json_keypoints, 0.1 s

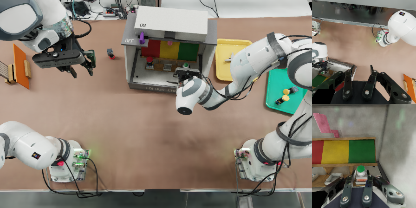R 479 -153 138, 91 -12 -39, -13 -99 1, 37. L 236 289 492, -18 -2 -98, -15 99 0, 52. Camera -88 16 1042, 35 1 -94, 0 -100 -1
{"right": {"points": [369.1, -138.2, 184.3, 482.3, -124.2, 137.2, 475.1, -181.2, 138.0]}, "left": {"points": [257.1, 291.6, 609.8, 230.5, 324.7, 491.9, 241.0, 253.4, 491.6]}}

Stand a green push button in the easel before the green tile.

{"right": {"points": [375.7, -140.8, 196.4, 481.5, -145.4, 139.1, 478.8, -165.4, 139.3]}, "left": {"points": [256.9, 291.7, 610.0, 230.3, 324.7, 492.1, 240.8, 253.5, 491.8]}}
